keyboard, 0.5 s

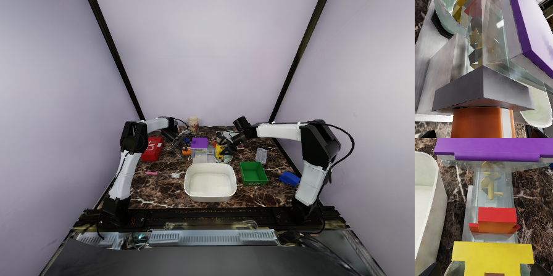R 81 509 492, -78 63 -1, -1 -1 100, 77. L -128 527 507, 78 42 -46, -3 -71 -70, 80. Camera 643, 0 65 76, 100 0 0

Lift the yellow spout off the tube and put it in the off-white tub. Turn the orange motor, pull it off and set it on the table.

R> f1 x1 L> x1
